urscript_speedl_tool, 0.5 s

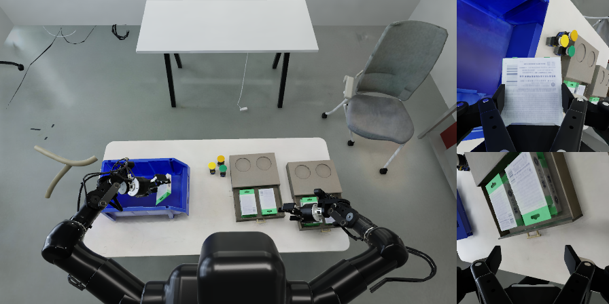R 264 1152 335, -63 76 17, 72 65 -26, 80. L -262 1059 429, 52 78 34, 73 -61 30, 69. Camera 1275, 1 87 49, 100 -1 0

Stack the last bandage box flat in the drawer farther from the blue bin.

speedl(in_tool([-0.034, -0.083, 0.011, 0.25, -0.09, 0.20]), a=5) # right
rq_move(19) # right
speedl(in_tool([-0.079, 0.078, 0.042, -0.25, -0.11, -0.24]), a=5) # left
rq_move(65) # left
